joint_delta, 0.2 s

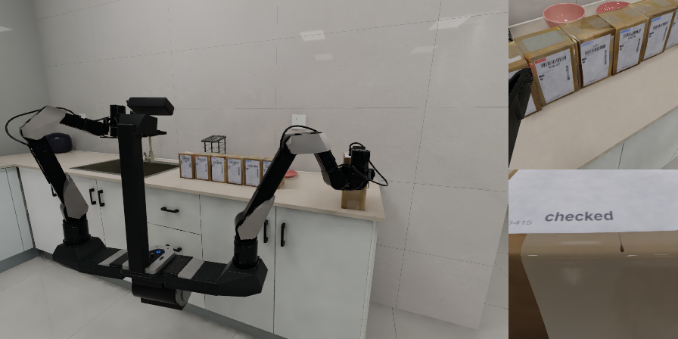R joints -70 118 -57 -60 64 0, 294 -710 150, 99 -10 0, -10 -99 -1, 86. L joints -30 73 -53 -17 -12 3, 292 130 283, 73 -68 -8, -69 -73 -1, 105. Camera -737 -523 371, 95 20 -22, 21 -98 0

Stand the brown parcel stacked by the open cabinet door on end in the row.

R503498502501497498476 L500500500500500500501
